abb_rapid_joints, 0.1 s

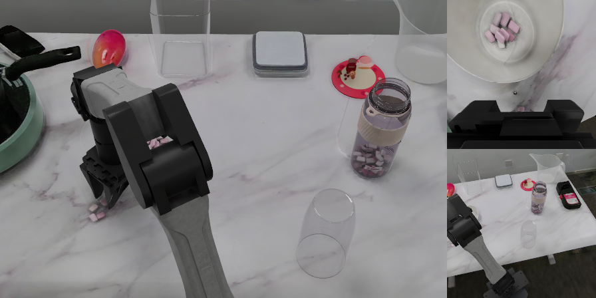R joints 11 121 89 -60 0 71, 361 114 21, -2 0 -100, -87 -50 2, 32. Camera -285 103 941, 59 -19 -79, -31 -95 0
MoveAbsJ [11.2,120.7,89.4,-59.8,0.0,71.2], vmax, fine, tool0;
g_MoveTo 32.1;

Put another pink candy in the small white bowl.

MoveAbsJ [11.5,121.6,88.8,-58.0,-0.1,71.0], vmax, fine, tool0;
g_MoveTo 31.6;
